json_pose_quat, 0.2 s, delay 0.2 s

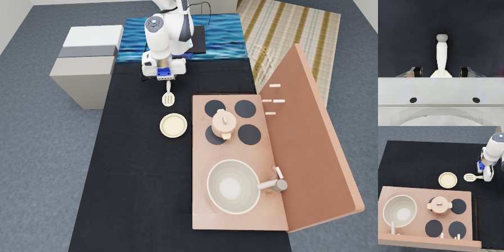R 312 -43 83, 0 0 -100, -4 100 0, 59. Camera 940 91 770, -46 -3 -89, 1 100 -4
{"arm": {"position": [0.312, -0.043, 0.083], "rotation": [0.002, -0.018, 1.000, 0.002], "gripper": 0.059}}

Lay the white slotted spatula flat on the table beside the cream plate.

{"arm": {"position": [0.318, -0.043, 0.051], "rotation": [0.004, -0.018, 1.000, 0.003], "gripper": 0.058}}
